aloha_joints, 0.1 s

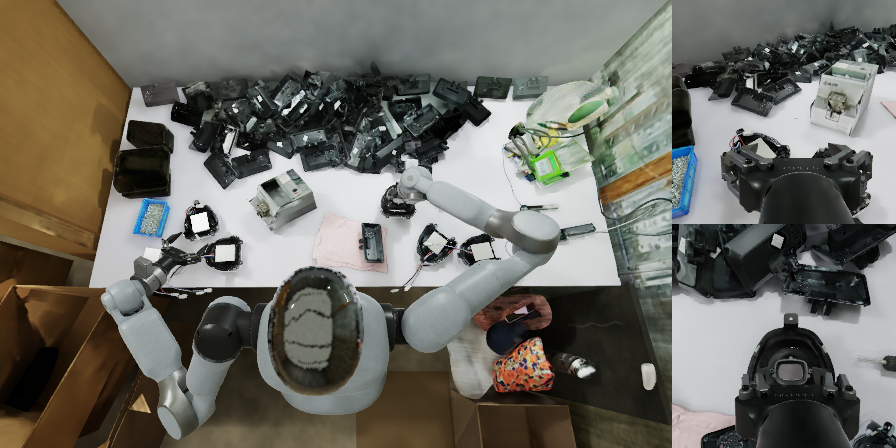R joints 20 36 -82 100 143 -30 54, 484 -268 69, 20 -1 -98, -8 -100 -1, 61. L joints 111 -68 -91 -114 -14 27 69, 298 457 174, 75 -33 -57, -40 -92 -1, 102. Camera -9 -28 1302, 30 0 -95, 0 -100 0
[1.940, -1.184, -1.590, -1.994, -0.247, 0.474, 1.207, 1.00, 0.341, 0.630, -1.428, 1.742, 2.495, -0.518, 0.939, 0.60]

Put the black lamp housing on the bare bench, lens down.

[1.940, -1.184, -1.590, -1.994, -0.247, 0.474, 1.207, 1.00, 0.302, 0.650, -1.444, 1.703, 2.456, -0.496, 0.900, 0.19]
